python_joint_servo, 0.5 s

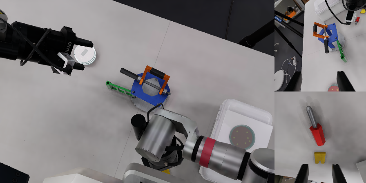R joints -58 -23 84 -86 -56 87 -46, 125 -84 44, -31 -25 -92, 63 -77 0, 38. L joints -59 84 -86 -89 4 -40 78, 337 234 222, 22 -80 -55, -86 11 -50, 58. Camera 165 19 1067, 15 5 -99, 33 -94 0
right.servo_j([-1.006, -0.396, 1.468, -1.502, -0.981, 1.516, -0.809])
right.gripper.move(0.038)
left.servo_j([-1.022, 1.467, -1.493, -1.556, 0.069, -0.701, 1.358])
left.gripper.move(0.058)

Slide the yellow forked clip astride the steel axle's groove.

right.servo_j([-0.997, -0.385, 1.476, -1.471, -0.975, 1.499, -0.823])
right.gripper.move(0.040)
